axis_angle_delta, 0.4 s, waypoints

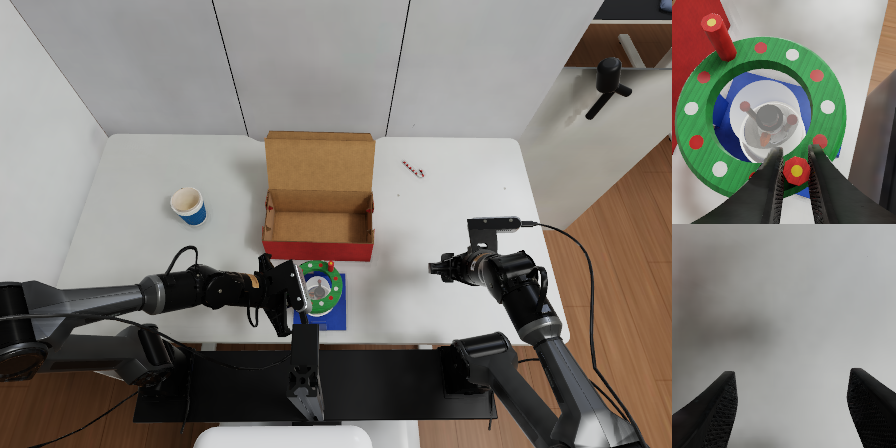R 173 -292 171, 43 0 -90, 0 -100 0, 61. L 119 37 142, 18 -59 -79, -96 -29 1, 13. Camera -143 -25 933, 48 -2 -88, -1 -100 1

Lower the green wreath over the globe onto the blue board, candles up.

right position: 0.0 0.0 0.0; gripper: 6.0
left position: -0.2 -0.4 0.2; rotation: -0.17 -0.21 0.96 5.1; gripper: 0.0
